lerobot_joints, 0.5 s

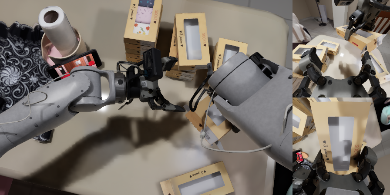R joints 62 -90 -68 -104 135 43 5, 408 -153 231, 12 -15 -98, -60 -80 5, 109. L joints 46 -52 -33 -96 39 -26 -4, 439 -34 237, 30 -94 -13, -95 -31 7, 121. Camera 227 14 884, 24 5 -97, 22 -98 0
{"right_j1.pos": 61.8, "right_j2.pos": -90.4, "right_j3.pos": -67.7, "right_j4.pos": -103.8, "right_j5.pos": 134.6, "right_j6.pos": 43.1, "right_j7.pos": 5.1, "right_grip.pos": 91, "left_j1.pos": 46.1, "left_j2.pos": -52.1, "left_j3.pos": -33.1, "left_j4.pos": -95.6, "left_j5.pos": 38.9, "left_j6.pos": -26.4, "left_j7.pos": -4.4, "left_grip.pos": 100}

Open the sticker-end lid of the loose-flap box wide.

{"right_j1.pos": 61.8, "right_j2.pos": -90.4, "right_j3.pos": -67.7, "right_j4.pos": -103.8, "right_j5.pos": 134.6, "right_j6.pos": 43.1, "right_j7.pos": 5.1, "right_grip.pos": 87, "left_j1.pos": 46.2, "left_j2.pos": -53.4, "left_j3.pos": -32.4, "left_j4.pos": -95.9, "left_j5.pos": 39.6, "left_j6.pos": -25.1, "left_j7.pos": -4.7, "left_grip.pos": 100}
